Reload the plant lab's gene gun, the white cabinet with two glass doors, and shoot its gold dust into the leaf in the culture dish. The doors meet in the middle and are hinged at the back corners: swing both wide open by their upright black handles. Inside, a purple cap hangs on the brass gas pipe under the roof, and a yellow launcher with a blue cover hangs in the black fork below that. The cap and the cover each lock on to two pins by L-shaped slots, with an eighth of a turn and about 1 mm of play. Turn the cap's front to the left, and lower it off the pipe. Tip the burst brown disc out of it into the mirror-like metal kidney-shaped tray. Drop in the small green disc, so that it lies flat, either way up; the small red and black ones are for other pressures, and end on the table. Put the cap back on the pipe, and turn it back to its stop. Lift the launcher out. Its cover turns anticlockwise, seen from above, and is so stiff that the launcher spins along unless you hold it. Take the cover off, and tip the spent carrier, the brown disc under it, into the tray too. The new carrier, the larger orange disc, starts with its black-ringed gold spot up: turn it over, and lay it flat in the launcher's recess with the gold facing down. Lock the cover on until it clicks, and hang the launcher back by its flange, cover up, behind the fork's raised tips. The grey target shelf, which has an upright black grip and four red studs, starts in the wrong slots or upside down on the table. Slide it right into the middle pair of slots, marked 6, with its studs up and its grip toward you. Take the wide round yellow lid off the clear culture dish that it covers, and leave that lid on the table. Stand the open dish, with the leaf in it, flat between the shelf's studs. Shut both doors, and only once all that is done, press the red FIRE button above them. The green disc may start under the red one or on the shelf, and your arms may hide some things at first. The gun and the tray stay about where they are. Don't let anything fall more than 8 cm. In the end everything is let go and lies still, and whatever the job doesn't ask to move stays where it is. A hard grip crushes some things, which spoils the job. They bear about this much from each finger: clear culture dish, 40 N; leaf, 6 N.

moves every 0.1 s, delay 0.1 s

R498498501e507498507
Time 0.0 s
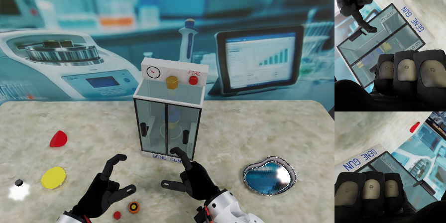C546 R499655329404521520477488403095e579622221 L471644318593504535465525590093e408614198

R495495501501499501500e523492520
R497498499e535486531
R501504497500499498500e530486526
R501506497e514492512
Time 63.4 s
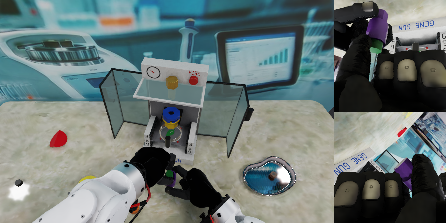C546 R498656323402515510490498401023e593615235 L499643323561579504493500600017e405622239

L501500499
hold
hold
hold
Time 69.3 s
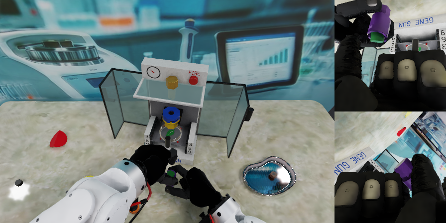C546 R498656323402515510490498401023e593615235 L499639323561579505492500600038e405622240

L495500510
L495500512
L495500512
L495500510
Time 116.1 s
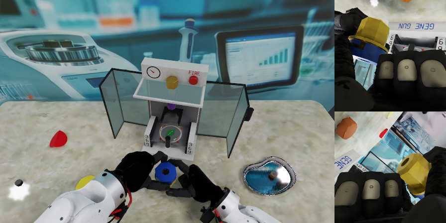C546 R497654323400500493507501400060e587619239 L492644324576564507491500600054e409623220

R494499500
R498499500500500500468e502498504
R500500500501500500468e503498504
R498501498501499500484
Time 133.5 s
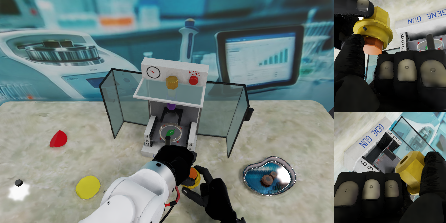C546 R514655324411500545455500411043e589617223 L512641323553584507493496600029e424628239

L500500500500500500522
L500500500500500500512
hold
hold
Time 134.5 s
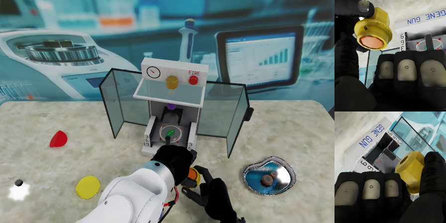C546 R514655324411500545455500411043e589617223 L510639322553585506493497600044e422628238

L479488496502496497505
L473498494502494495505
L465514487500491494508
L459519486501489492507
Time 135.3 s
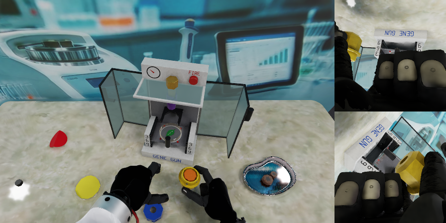C546 R514655324411500545455500411043e589617223 L486651314565571527466496594064e408620209

L478554482499489493509
L484550484499490494506
L491542490499494496500
L497535494499497498500
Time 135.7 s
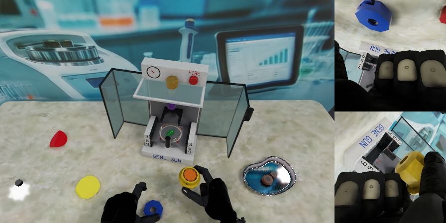C546 R514655324411500545455500411043e589617223 L479670308568565535454500589072e411616199

L500523500
L502515502
L502506502
L502501501
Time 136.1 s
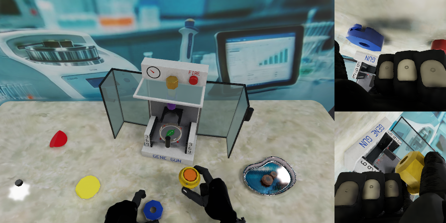C546 R514655324411500545455500411043e589617223 L479678308567565536453500588072e414617199

L502499501
L502499501
L502499501
L502498501
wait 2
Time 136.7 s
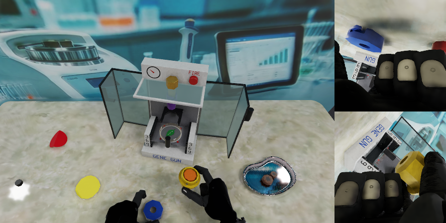C546 R514655324411500545455500411043e589617223 L479677308567565536453500588072e415618199

L503501502
L505503503500499500500
L506508503
L504509503
L503509503500499501500
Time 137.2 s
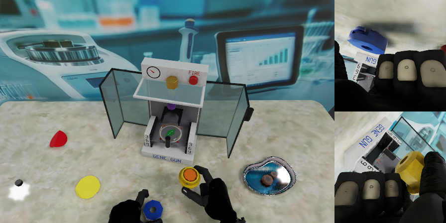C546 R514655324411500545455500411043e589617223 L481679309567564536452501588072e417619200

L503507503
L502506501
L500507501
L500508501
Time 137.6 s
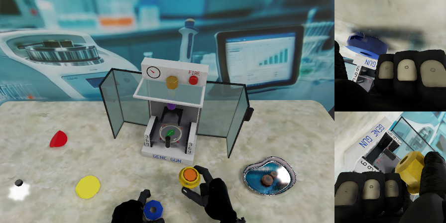C546 R514655324411500545455500411043e589617223 L482682310567565537451500587072e419620201

L500506500
L500503500500499500465
L500501500500499500465
L500501499500500500488
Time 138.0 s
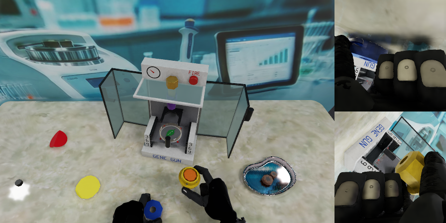C546 R514655324411500545455500411043e589617223 L483683311567564538451500587054e419621202

L499502499500500500489
L499502499500500500489
L499502499
hold
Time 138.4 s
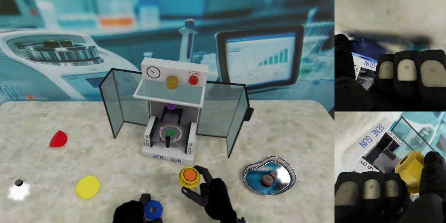C546 R514655324411500545455500411043e589617223 L483683311567564538451500587054e419621202

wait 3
L499496500
L499492500
L500480500
L501468502
L507455505502501500490
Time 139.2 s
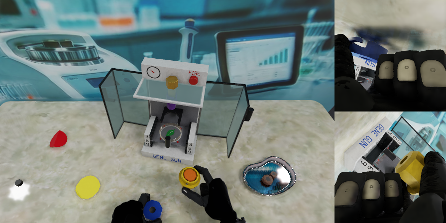C546 R514655324411500545455500411043e589617223 L482678310566565537451501587054e418620201

L512448506
L520444509503502500490
L524443511503504500490
L526442513504504500490
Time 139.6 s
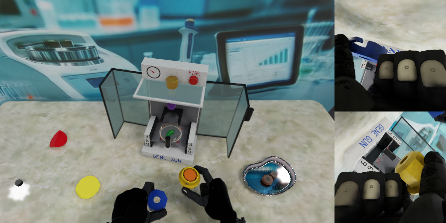C546 R514655324411500545455500411043e589617223 L489659312566566534454500589054e417620202

L525442514504503500490
L527449512503503499490
L526455513504503499490
L524470512503503499490
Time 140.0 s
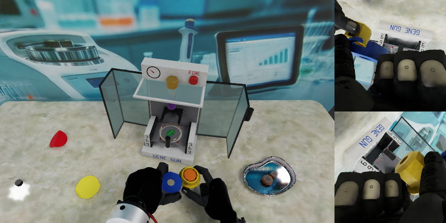C546 R514655324411500545455500411043e589617223 L499641317567566533459496591054e421624210

L523481512503503500490
L522496511502502500490
L522505511502502500490
L517507509
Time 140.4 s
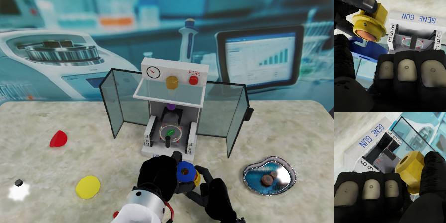C546 R514655324411500545455500411043e589617223 L508639321568566533462494592054e426627217

L512503506
L506499503
L502497502
L501496502
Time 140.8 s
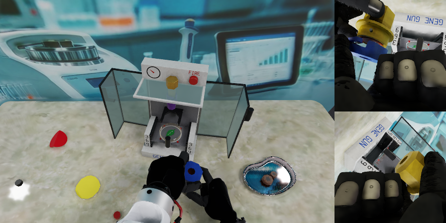C546 R514655324411500545455500411043e589617223 L510641322568566532462494592054e429628219

L501495502
L500495502
L500497501
L500497501
hold
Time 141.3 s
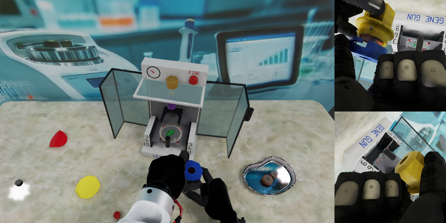C546 R514655324411500545455500411043e589617223 L511640322568566533462493592054e429628219

hold
hold
hold
L500503500
L499506500
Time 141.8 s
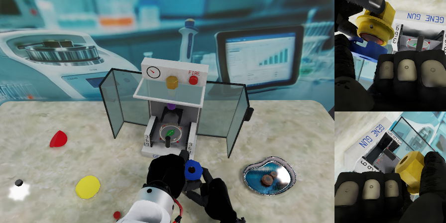C546 R514655324411500545455500411043e589617223 L511639323568565533462493592054e429628219

L499511499
L498514499
L498511499
L498510499
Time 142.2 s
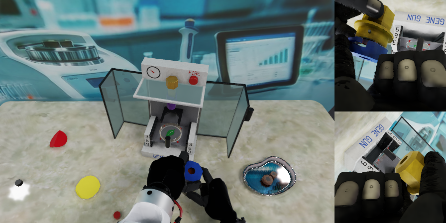C546 R514655324411500545455500411043e589617223 L510642323568565533462493592054e429628218

L499510499
L499512499
L499511499
L498511499
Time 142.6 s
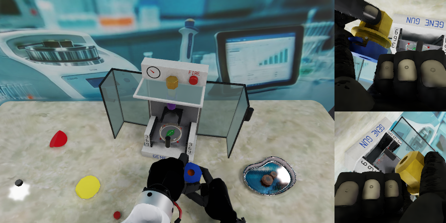C546 R514655324411500545455500411043e589617223 L511645323568565533462492592054e429628218

L498509499
L499506499
L499504499
L499503499
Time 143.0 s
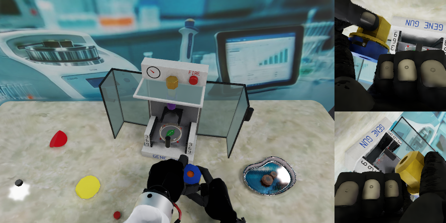C546 R514655324411500545455500411042e589617223 L510647323568565533462493592054e428628218

L499503499
L499503499
L499502499
L499502499
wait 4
R500499500500498500490 L500501500500502500490
R500500501500496500490 L500500500500504500490
R500499502501491499490 L500499501500509500490
R500498503501487499490 L500499502499514500490
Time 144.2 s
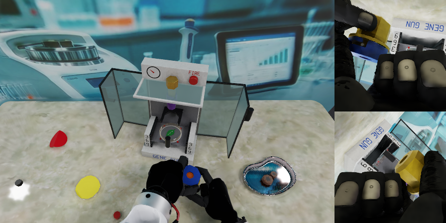C546 R514656323408500539461500408042e591616225 L510647323570565528468493595054e425628219

R500498503501484499490 L499498503500516501490
R500498504502483499490 L499498504500517501490
R501498504502484499490 L500498503500516501490
R501499504501485499490 L500499504500515502490
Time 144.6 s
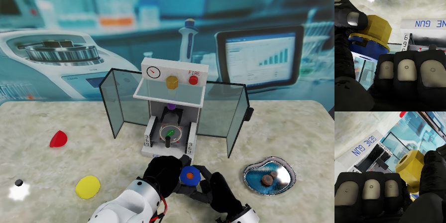C546 R514655324401501517483501401041e594614232 L510647323574566510492494599054e418627226

R501499503501489499490 L500500503500511501490
R501499504501493499490 L499499502500506501490
R501500502500497499490 L500500501
R501499502
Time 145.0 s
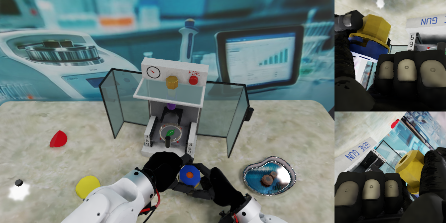C546 R514655324400502505495502400041e595613236 L510647324574567502502495600054e415627230

hold
hold
hold
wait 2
R501500500500500500521
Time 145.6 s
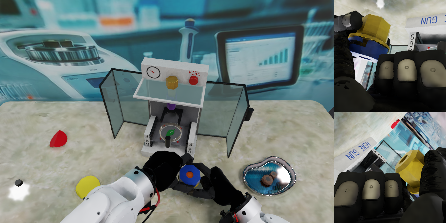C546 R514655324400502505495502400041e595613236 L510647324574567502502495600054e415627231

R501500500500500500521
R500500501500500500511
hold
hold
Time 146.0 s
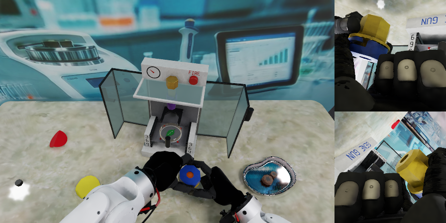C546 R514655325400503505495502400054e596613237 L510647324574567502503495600054e415627231

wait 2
R504499500
R509499499
R521499499 L496499503500498500490
R531500499 L492497506500496500490
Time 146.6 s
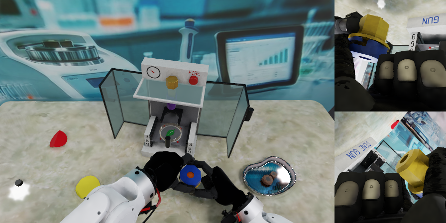C546 R517655324400502504496502400055e597612236 L510647324574567502502495600054e415627231

R536502499 L483493513500492499490
R534505497 L478487518500489498490
R525506497 L469481527500483498490
R517505497 L464478531499480498490
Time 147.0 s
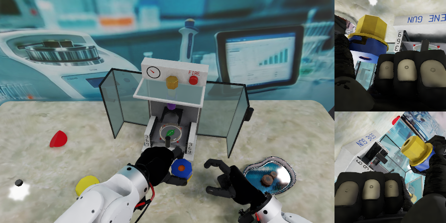C546 R530653324400501505495503400055e601608236 L501644331573567513486497599054e416627230

R508505497 L469477535500479497490
R504505498 L475479537500479497490
R501504498e503496504 L489483537500482498490
R501504498e503496505 L499488537500484498490
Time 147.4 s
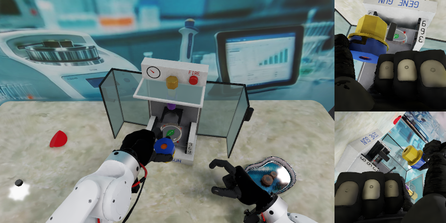C546 R532653324400501506494503400055e602607236 L490638345567566533457499590054e424628234

R500505497 L510492538500487498490
R500503498 L514495540500488499490
R501502499 L512496535500493499490
L509497529500497499490
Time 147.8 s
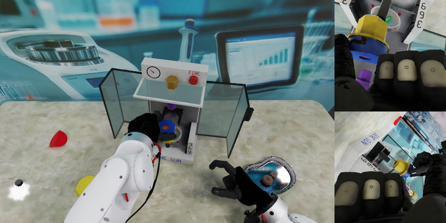C546 R532654324400502505495502400055e602607237 L495636360563565543443500582054e435629244

L505498525
L505497524
L504497523
L505497523
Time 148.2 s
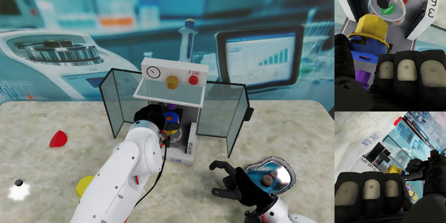C546 R532655324400502505495502400055e602606237 L496637369562565544442501581054e440627252

L504497519
Re502497506 L504497514
Re503497506 L502499508
L501501504
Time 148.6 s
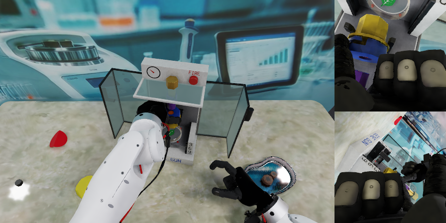C546 R532655324400502505495502400055e603606238 L497637375562565544442501581054e442626256

L501503502
L501503501
L501503500500500500519
L501502499500500500519
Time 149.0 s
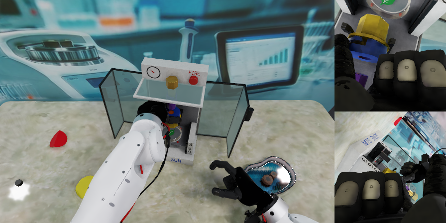C546 R532655324400502505495502400055e603605238 L498638375562565544442500581056e443626256

L500501500500500500510
hold
hold
hold
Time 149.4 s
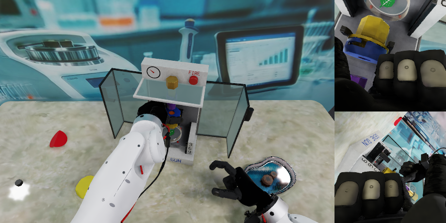C546 R532655324400502505495502400055e604605238 L498639375562565544442500581067e442626256

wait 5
R503498502500501500500 L498496498
R507496503500502499500 L495494495
R516489506500503498500 L485493489
R523484509499505497500 L477496484
R533479512498507495500 L466497480500500499500
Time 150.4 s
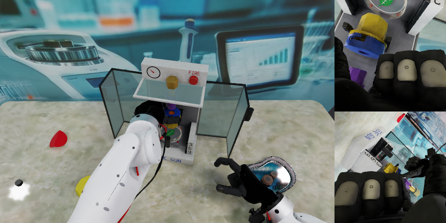C546 R538651327401505511489501401055e607600237 L493636371562565544442500581067e438627252

R538474513498507494500 L460498476
R542471515498508493494 L450499479501503498500
R543470517498508492494 L447498484502506496500
R540471521498508492495 L440498490502506496495
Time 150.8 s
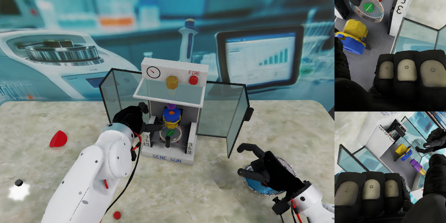C546 R556640334404515523477499403052e615586236 L475635363567562541447502585067e425628242

R538472526498509492500 L441498492502506496495
R529475532498509492500 L439498494502506496500
R522477536499509493500 L440500494502507496500
R510481542499508494500 L439501497502507496494
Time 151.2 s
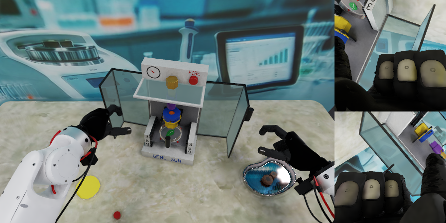C546 R570631346410526536463498407049e619577237 L453634360576555534458502591064e412625235

R503486546499507494500 L439501499502507496494
R499488542500506496494 L446500505502507496495
R499490537500506497494 L453500511501507495500
R498493526500504498500 L465498519501507495500
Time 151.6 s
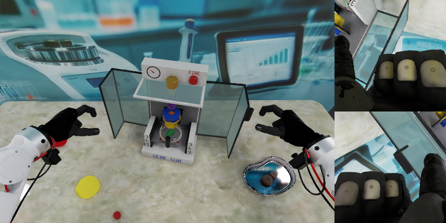C546 R571628363417534543454499411043e617581241 L434633361584547525470502595055e402621238

R498493516501502499500 L471497526501507496500
R500497507 L486495535501507496494
R500499503 L496494542501507495494
L506493546501507495500
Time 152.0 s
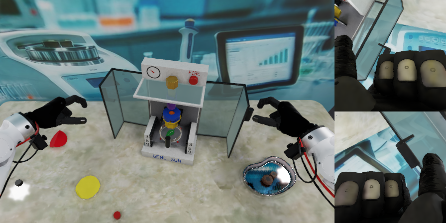C546 R571627367418535545452500412043e616584243 L427630374590541517481501598048e401615255

L509494548501507495500
L509495541501506496500
L505496533500504497500
L502498522499502498496
